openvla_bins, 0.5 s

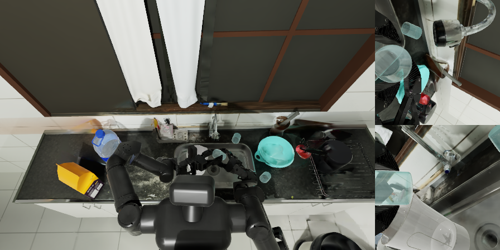R 189 178 1200, -48 -33 81, -48 87 7, 53. L 178 174 1184, 84 -29 47, 55 37 -75, 59. Camera 1321, -2 -54 -84

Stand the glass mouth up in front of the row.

129 128 127 128 126 128 193 128 128 127 128 128 129 30
